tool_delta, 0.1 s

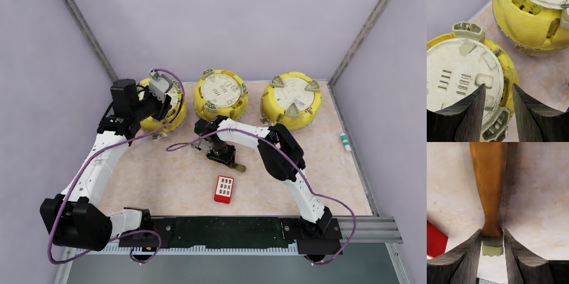R 41 834 370, 9 99 -5, 41 1 91, 24. L -190 582 500, 48 40 78, 76 27 -59, 30. Camera 852, -3 87 50, 100 4 0

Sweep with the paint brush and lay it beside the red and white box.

R500499480499501501476 L500500500500500500501
